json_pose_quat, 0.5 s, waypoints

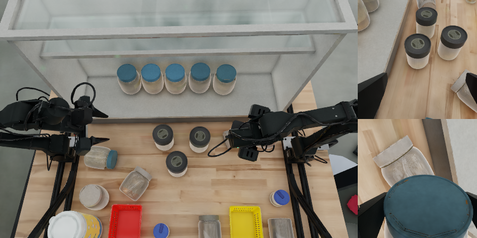R 49 -249 169, 43 5 -90, 88 -27 40, 75. L 27 247 262, 13 -77 -63, -99 -16 -1, 79. Camera -300 -21 1051, 41 3 -91, 1 -100 -2
{"right": {"position": [0.049, -0.249, 0.169], "rotation": [0.115, 0.773, 0.595, 0.188], "gripper": 0.075}, "left": {"position": [0.027, 0.247, 0.262], "rotation": [0.276, 0.688, -0.584, 0.331], "gripper": 0.079}}

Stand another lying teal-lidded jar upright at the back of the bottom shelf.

{"right": {"position": [0.167, -0.252, 0.225], "rotation": [0.153, 0.842, 0.332, 0.398], "gripper": 0.035}, "left": {"position": [0.027, 0.247, 0.261], "rotation": [0.276, 0.688, -0.585, 0.330], "gripper": 0.080}}
